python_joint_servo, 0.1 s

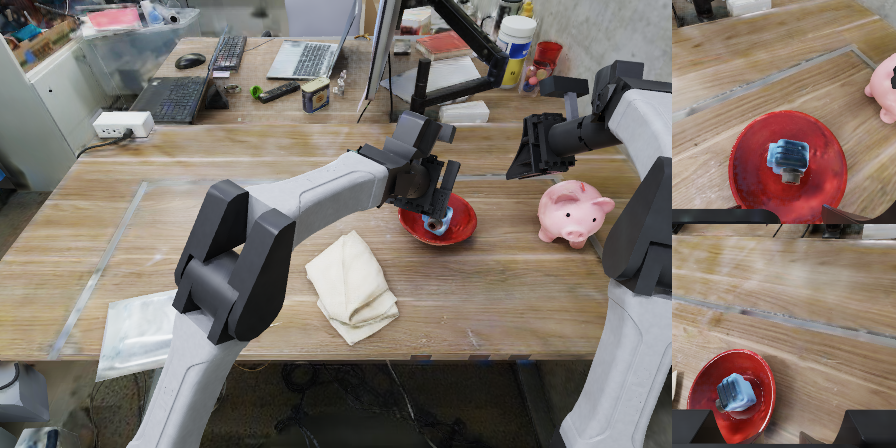R joints -18 126 120 -53 -36 -23, 505 -327 161, 58 43 -69, 35 -90 -26, 31. L joints -40 130 113 -21 -2 -9, 462 -142 122, 62 -48 -62, -54 -84 11, 69. Camera -73 25 639, 69 0 -72, -1 -100 -1
right.servo_j([-0.322, 2.197, 2.099, -0.930, -0.636, -0.402])
right.gripper.move(0.031)
left.servo_j([-0.700, 2.268, 1.974, -0.375, -0.030, -0.164])
left.gripper.move(0.069)

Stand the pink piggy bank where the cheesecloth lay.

right.servo_j([-0.369, 2.246, 2.261, -1.165, -0.574, -0.622])
right.gripper.move(0.030)
left.servo_j([-0.665, 2.168, 1.777, -0.333, -0.051, -0.316])
left.gripper.move(0.070)
